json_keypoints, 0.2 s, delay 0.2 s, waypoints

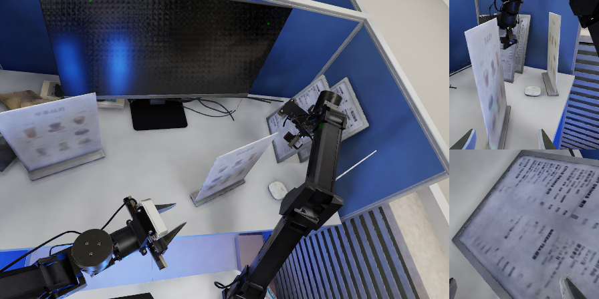R 474 -569 204, 45 -29 -85, 57 -64 52, 76. L 186 -113 257, 42 -91 -3, -91 -42 1, 45. Camera 10 -7 878, 46 -33 -82, -15 -94 30
{"right": {"points": [420.0, -534.5, 305.0, 446.4, -538.6, 178.5, 501.3, -599.9, 228.6]}, "left": {"points": [135.4, -4.4, 260.3, 156.3, -126.9, 257.0, 215.2, -99.7, 256.5]}}

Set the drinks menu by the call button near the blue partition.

{"right": {"points": [347.9, -523.5, 357.1, 401.3, -544.0, 243.4, 398.4, -617.0, 286.9]}, "left": {"points": [135.3, -4.5, 260.5, 156.0, -127.1, 256.8, 215.5, -99.5, 256.3]}}
